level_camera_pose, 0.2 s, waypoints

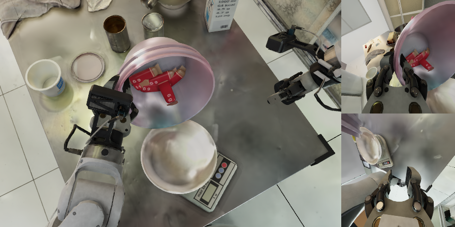R 249 622 266, -51 86 -7, 70 46 55, 37. L -101 534 264, 14 6 99, 95 27 -15, 6. Camera 796, 0 94 34, 100 0 0
R562655316449586493570546555037 L475634316514506599595527485006

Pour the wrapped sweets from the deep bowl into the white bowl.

R562655316449586493570546555038 L477634309514494599594532489000
